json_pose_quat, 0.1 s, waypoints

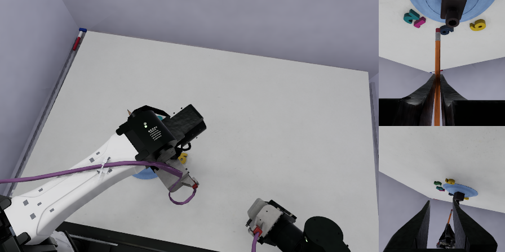R 206 -158 144, 53 65 -55, -85 45 -28, 32. L 323 145 177, 23 21 -95, -76 65 -4, 5. Camera 145 1 779, 36 7 -93, 19 -98 0
{"right": {"position": [0.206, -0.158, 0.144], "rotation": [0.456, -0.509, 0.719, 0.128], "gripper": 0.032}, "left": {"position": [0.323, 0.145, 0.177], "rotation": [0.154, -0.416, 0.895, 0.049], "gripper": 0.005}}

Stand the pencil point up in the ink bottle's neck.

{"right": {"position": [0.206, -0.157, 0.148], "rotation": [0.458, -0.506, 0.719, 0.128]}, "left": {"position": [0.311, 0.159, 0.182], "rotation": [0.233, -0.379, 0.891, 0.097], "gripper": 0.000}}
